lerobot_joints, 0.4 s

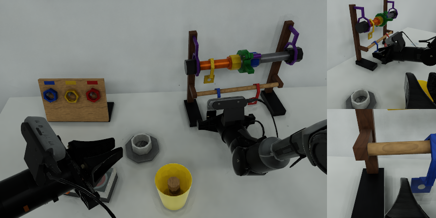R joints 28 140 -70 25 -52 -11, 540 -101 40, 96 11 -24, 11 -99 -2, 41. L joints 2 81 -21 64 -64 -33, 288 133 202, 61 -78 -17, -79 -61 0, 19. Camera 10 33 579, 70 2 -71, -1 -100 -4
{"right_j1.pos": 28.1, "right_j2.pos": 140.1, "right_j3.pos": -70.3, "right_j4.pos": 24.6, "right_j5.pos": -52.1, "right_j6.pos": -11.2, "right_grip.pos": 41, "left_j1.pos": 2.4, "left_j2.pos": 81.5, "left_j3.pos": -20.7, "left_j4.pos": 64.2, "left_j5.pos": -64.3, "left_j6.pos": -32.6, "left_grip.pos": 19}

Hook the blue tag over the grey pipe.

{"right_j1.pos": 27.4, "right_j2.pos": 141.6, "right_j3.pos": -74.6, "right_j4.pos": 24.9, "right_j5.pos": -47.4, "right_j6.pos": -13.3, "right_grip.pos": 42, "left_j1.pos": 2.4, "left_j2.pos": 81.5, "left_j3.pos": -20.7, "left_j4.pos": 64.2, "left_j5.pos": -64.3, "left_j6.pos": -32.6, "left_grip.pos": 20}
